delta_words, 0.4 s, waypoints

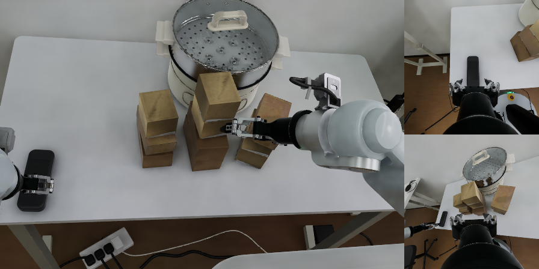R 182 662 442, -44 79 43, 90 42 16, 83. L -260 843 367, -1 94 34, 100 0 4, 83. Camera 915, 13 83 54, 99 -16 0

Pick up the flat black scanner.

R left 44 down 22 away 5 tipaway 8 tipright 3 L down 1 tipaway 0
